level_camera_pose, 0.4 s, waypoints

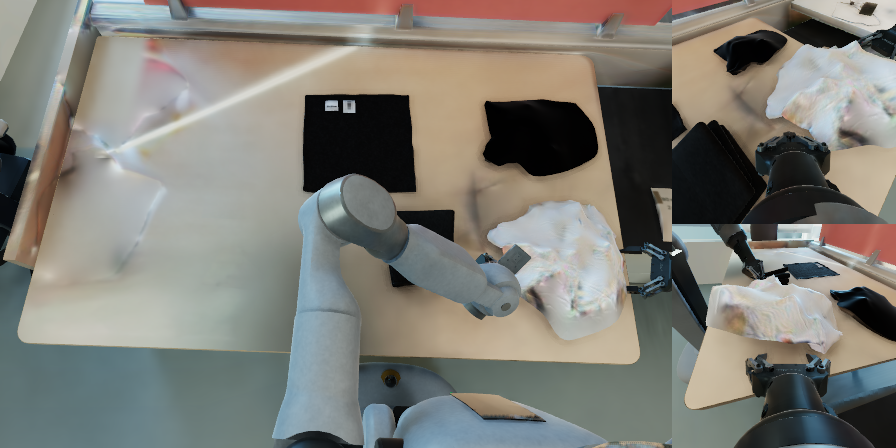R 704 1057 257, -68 70 21, 29 0 96, 91. L 410 1058 269, 38 84 38, 71 0 -71, 0. Camera 1092, 1 94 33, 100 -1 0
R676764314432570521529500596091 L603764317538584538571500429000

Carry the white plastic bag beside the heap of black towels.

R672767315430568520527500596090 L606765316541583537570498428000
